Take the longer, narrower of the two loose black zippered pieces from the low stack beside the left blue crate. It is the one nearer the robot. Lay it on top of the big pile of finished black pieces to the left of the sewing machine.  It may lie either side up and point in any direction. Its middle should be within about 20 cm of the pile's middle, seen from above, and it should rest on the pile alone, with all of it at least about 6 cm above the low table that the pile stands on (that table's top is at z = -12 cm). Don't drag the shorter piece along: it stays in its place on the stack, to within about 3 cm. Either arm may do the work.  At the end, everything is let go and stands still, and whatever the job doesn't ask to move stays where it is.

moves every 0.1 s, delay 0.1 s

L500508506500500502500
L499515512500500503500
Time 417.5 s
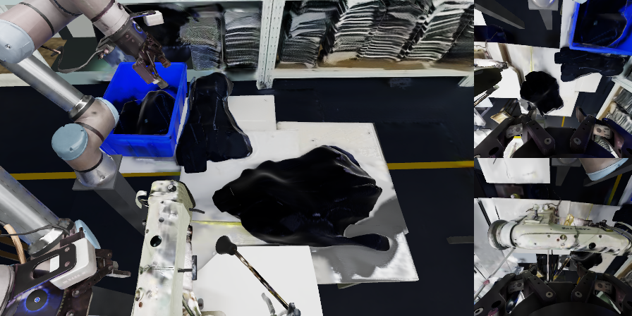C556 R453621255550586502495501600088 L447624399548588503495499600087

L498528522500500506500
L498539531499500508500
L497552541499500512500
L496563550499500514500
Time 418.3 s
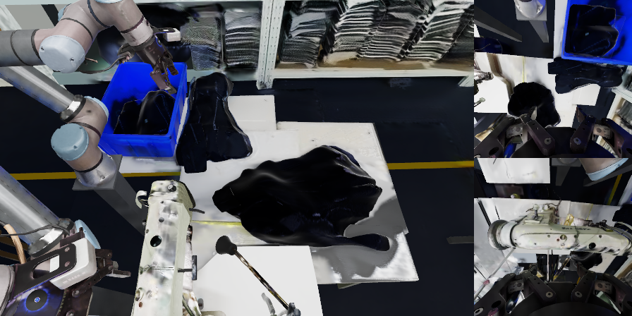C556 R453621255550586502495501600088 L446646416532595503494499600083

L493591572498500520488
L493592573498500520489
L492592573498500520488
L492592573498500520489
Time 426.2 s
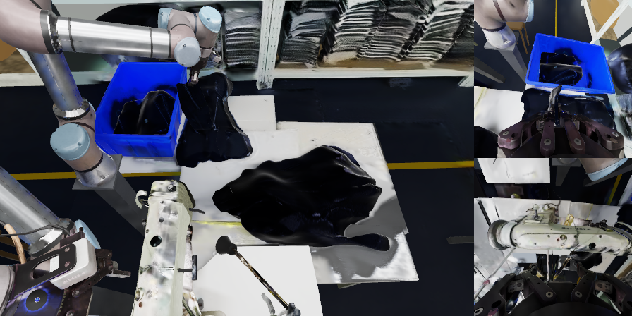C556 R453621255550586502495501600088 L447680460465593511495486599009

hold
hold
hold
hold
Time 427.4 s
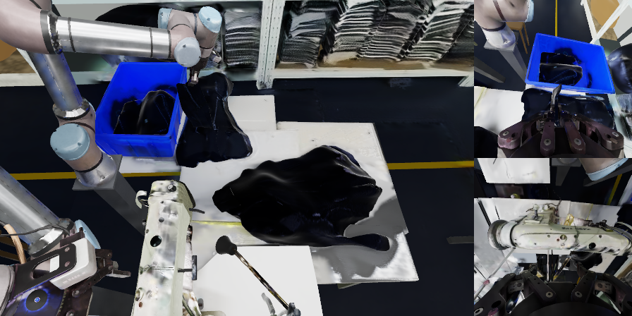C556 R453621255550586502495501600088 L447680460465593511495486599009

hold
hold
hold
hold
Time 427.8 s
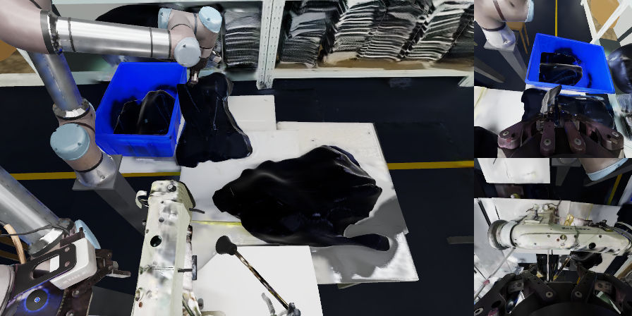C556 R453621255550586502495501600088 L447680460465593511495486599009

hold
hold
hold
hold
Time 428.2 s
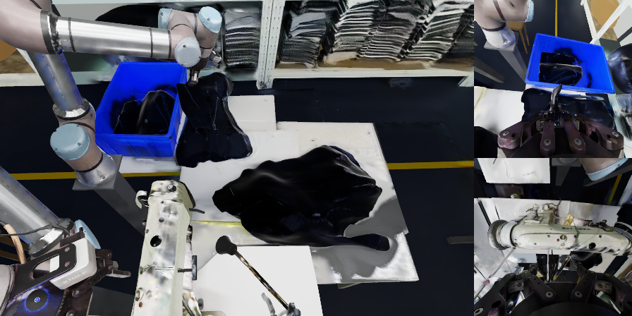C556 R453621255550586502495501600088 L447680460465593511495486599009

hold
hold
hold
hold
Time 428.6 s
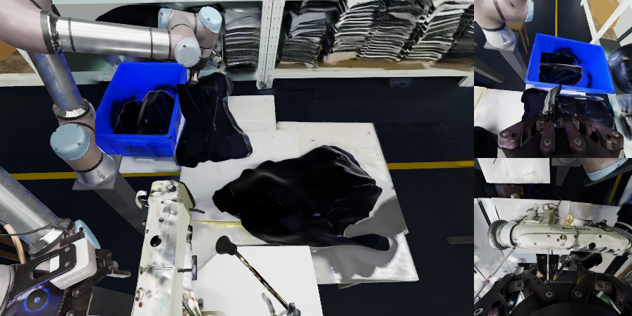C556 R453621255550586502495501600088 L447680460465593511495486599009

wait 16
L503497494500497500491
L505495487500494500491
L511491476499489499491
L515489465498485498491
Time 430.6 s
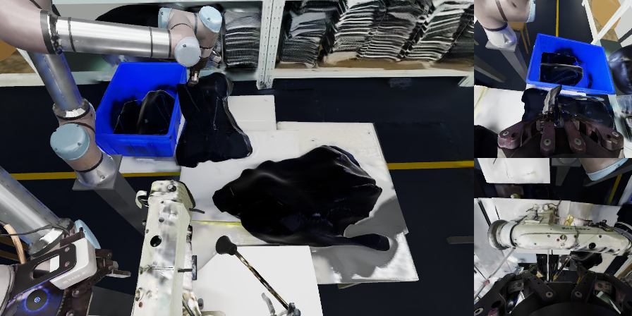C556 R453621255550586502495501600088 L448680459465593510491486599009

L521485453497479498491
L525482443497475497491
L531477430496470496491
L535474420496465496491
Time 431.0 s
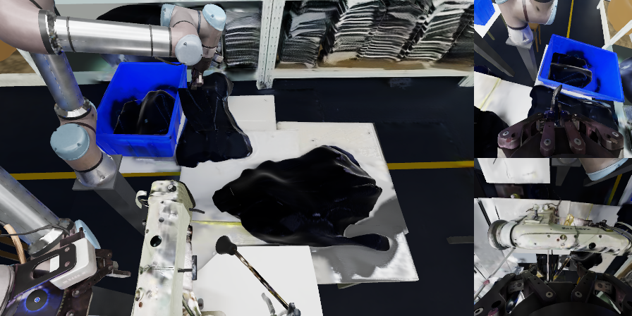C556 R453621255550586502495501600088 L453676448466594502474489596009

L539470413496462496491
L541468408495460495491
L542467406495459495491
L542466405495459495491
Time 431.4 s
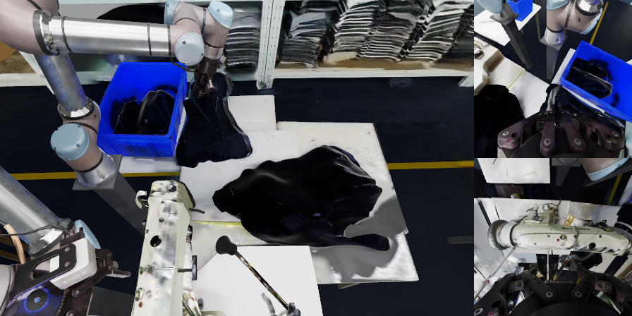C556 R453621255550586502495501600088 L463669427471595488445493583009

L542466404495458495491
L542466404495458495491
L542466404495458495491
L543466404494458495491
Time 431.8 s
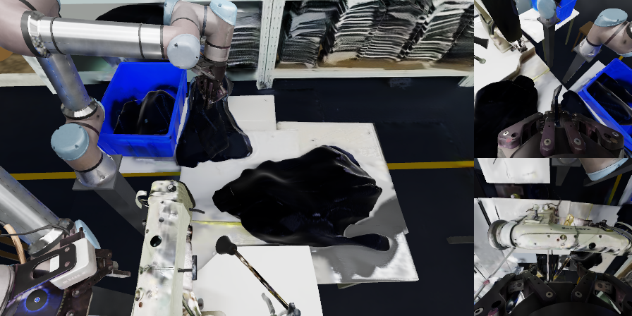C556 R453621255550586502495501600088 L473662404482595476419499559009

L545469405494459495491
L547472406494459495491
L554481410494459495491
L561489413494459495491
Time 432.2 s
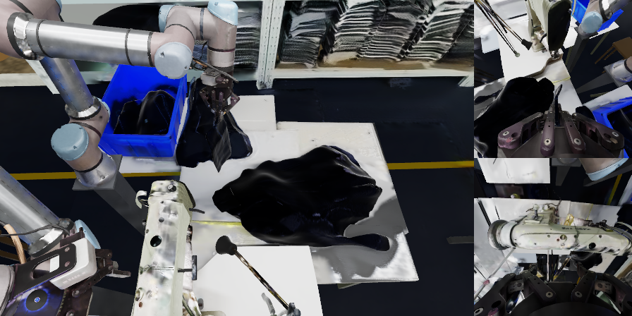C556 R453621255550586502495501600088 L483655385494595469405504532009

L569504424495466494491
L576518433496474493491
L581533448497483492491
L584544461498489491491
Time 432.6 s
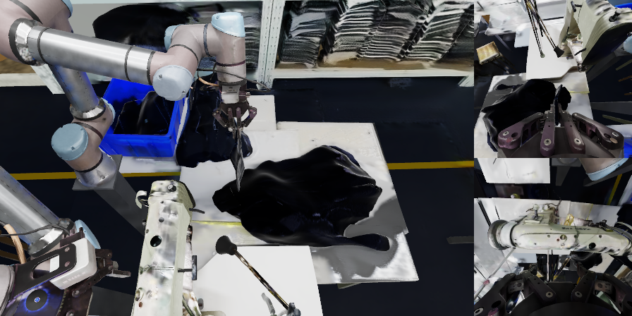C556 R453621255550586502495501600088 L502656365510593466401511500009

L585554474499493491491
L584561485499495490491
L583566492500496490491
L582569497500496490491
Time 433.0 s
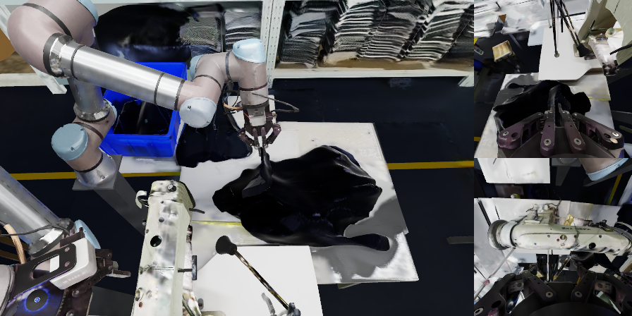C556 R453621255550586502495501600088 L522669359519592466402518494009

L582570500500496490491
L581570502500496490491
L581571502500496490491
L581571502500496490491
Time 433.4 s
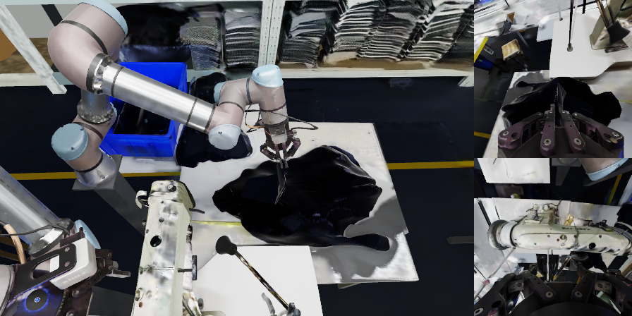C556 R453621255550586502495501600088 L542685359528590466404527491009

L581571503500496490491
L581571503500496490491
L581573503500496491491
L582572503500496490491
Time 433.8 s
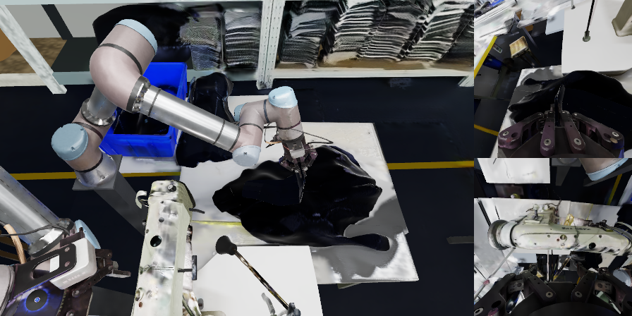C556 R453621255550586502495501600088 L562702359536587467407535488009

L580570503500497490491
L577569502500497490491
L571562502500497491491
L566556503500497492491
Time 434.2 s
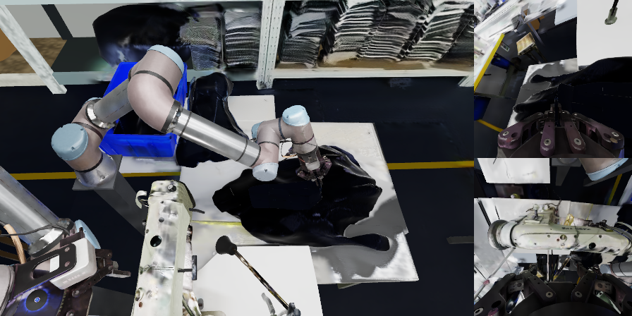C556 R453621255550586502495501600088 L581718360544584468410542486009

L557547503500497493491
L550539503500498494491
L540529502500498496491
L531522502500498497491
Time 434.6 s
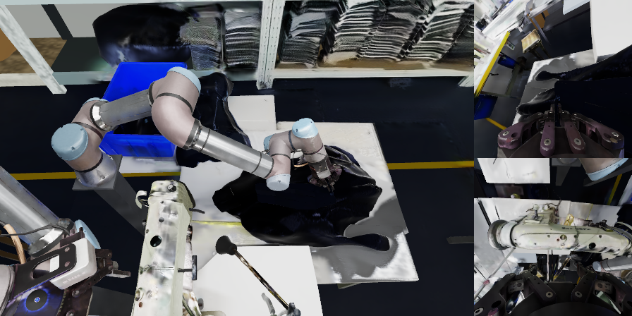C556 R453621255550586502495501600088 L594729360550581469413547484009

L521515502
L512510501
L506507501
L503505501
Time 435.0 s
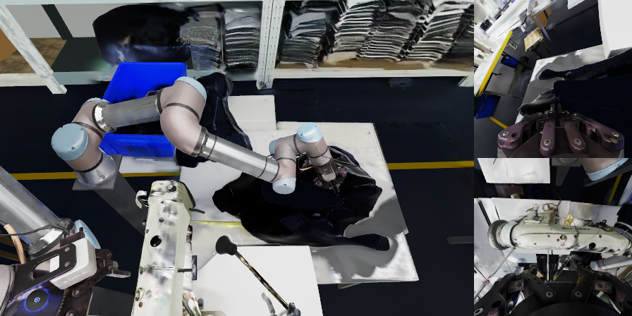C556 R453621255550586502495501600088 L599732361551580470414549483009

L501504501
L500504501
L500503501
L500503501
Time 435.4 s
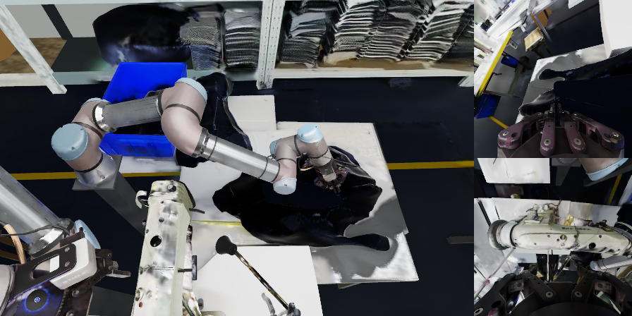C556 R453621255550586502495501600088 L600732361552580470414549483009

L499503501500500500517
L499502501500500500517
L498500502500500500535
L496498503500500500535
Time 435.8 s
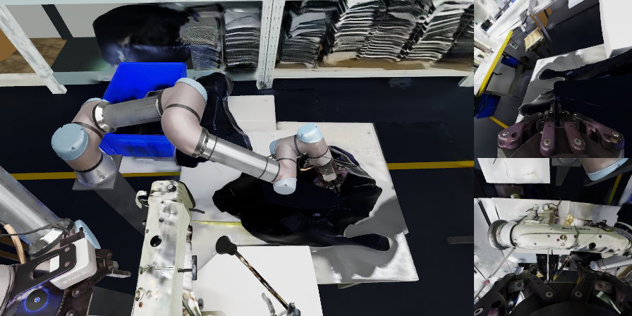C556 R453621255550586502495501600088 L600732361552580470414549483018

L492490505500500500540
L488481507500500500535
L481467512500500500539
L474457516500500500534
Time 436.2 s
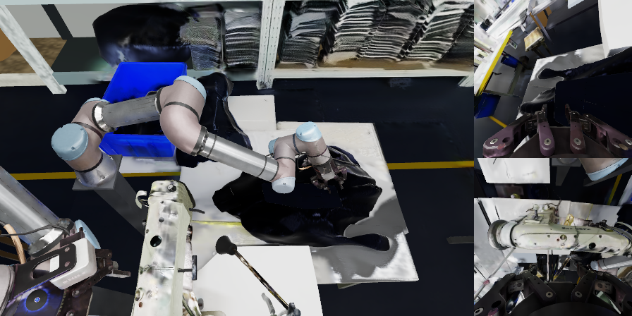C556 R453621255550586502495501600088 L597730362551580470414548483057

L465443521500500500530
L457432525500500500526
L452424528500500499512
L448419530500500499509
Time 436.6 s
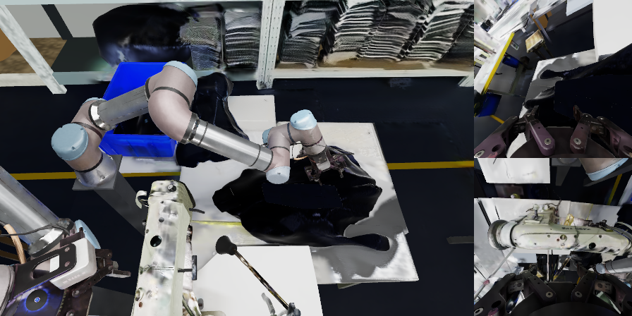C556 R453621255550586502495501600088 L589717367551581470414548483087

L449421530
L451424529
L458436524
L465446520
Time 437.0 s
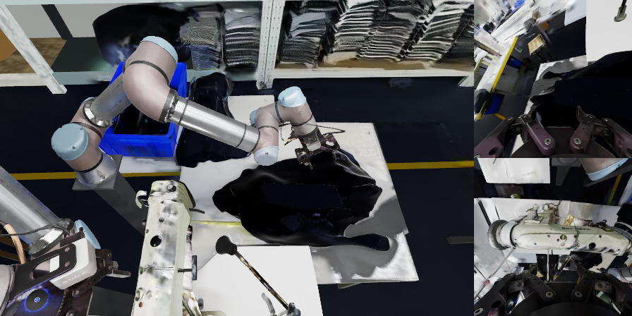C556 R453621255550586502495501600088 L579700373552580470414549483087

L475463514
L484476509
L491486505
L495493502
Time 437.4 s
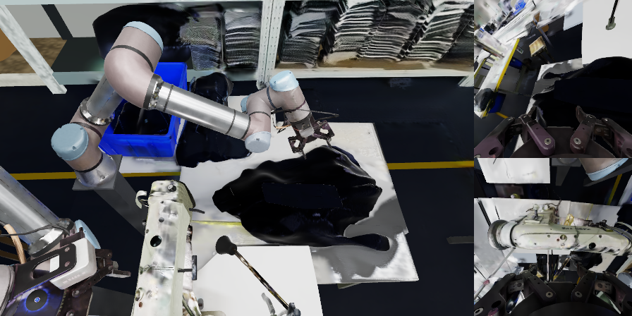C556 R453621255550586502495501600088 L572690377552580470414549483087

L498496501
L499498500
hold
hold
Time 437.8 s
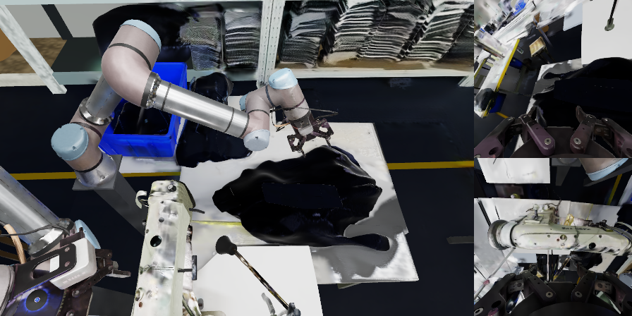C556 R453621255550586502495501600088 L571689378552580470414549483087

hold
hold
hold
hold
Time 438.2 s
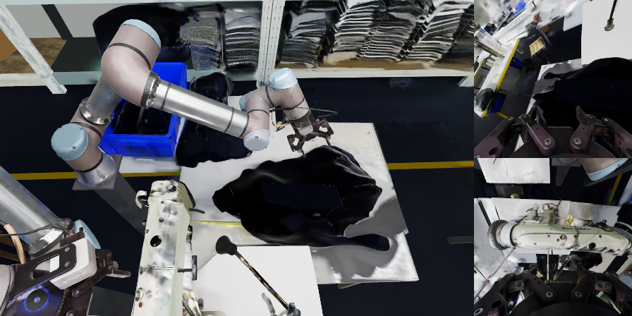C556 R453621255550586502495501600088 L571689378552580470414549483087

hold
hold
hold
hold
